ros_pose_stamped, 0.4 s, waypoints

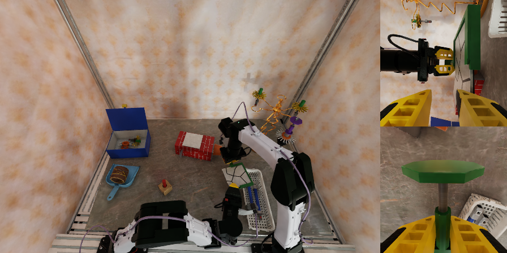R 346 -146 128, 1 -1 -100, 29 -96 2, 14. L 204 -135 154, 97 -22 1, 0 -4 -100, 28. Camera -86 24 823, 69 3 -72, 4 -100 -1
right_pose: {position: {x: 0.3465, y: -0.1457, z: 0.1284}, orientation: {x: 0.989, y: 0.145, z: 0.005, w: 0.008}}
right_gripper: {position: 0.0139}
left_pose: {position: {x: 0.2040, y: -0.1353, z: 0.1544}, orientation: {x: -0.448, y: 0.541, z: -0.566, w: 0.432}}
left_gripper: {position: 0.0277}

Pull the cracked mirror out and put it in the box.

right_pose: {position: {x: 0.3403, y: -0.1443, z: 0.1284}, orientation: {x: 0.989, y: 0.146, z: -0.010, w: -0.001}}
right_gripper: {position: 0.0000}
left_pose: {position: {x: 0.1907, y: -0.1318, z: 0.1570}, orientation: {x: -0.440, y: 0.560, z: -0.548, w: 0.439}}
left_gripper: {position: 0.0281}
